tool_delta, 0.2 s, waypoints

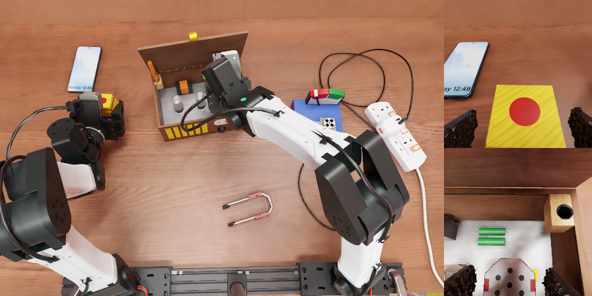R 8 697 399, -12 75 65, 98 -1 18, 55. L -302 720 364, 5 34 94, 100 -1 -5, 72. Camera 792, 0 95 32, 100 0 0

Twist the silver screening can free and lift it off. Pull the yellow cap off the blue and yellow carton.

R500500500 L500500500500500500501
